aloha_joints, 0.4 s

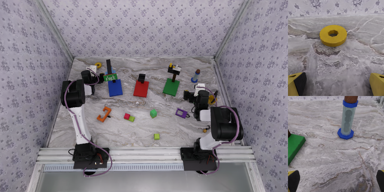R joints -3 88 21 41 2 -1, 379 -331 70, 89 -9 -45, -8 -100 4, 93. L joints 6 132 68 39 9 5, 574 357 18, 91 -3 -42, -5 -100 -2, 77. Camera -169 -1 957, 50 0 -86, 0 -100 -1
[0.105, 2.297, 1.181, 0.685, 0.163, 0.087, 0.83, -0.053, 1.540, 0.359, 0.721, 0.040, -0.017, 1.00]

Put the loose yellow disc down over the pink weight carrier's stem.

[0.094, 2.322, 1.236, 0.770, 0.114, 0.053, 0.83, -0.053, 1.540, 0.359, 0.721, 0.040, -0.017, 1.00]
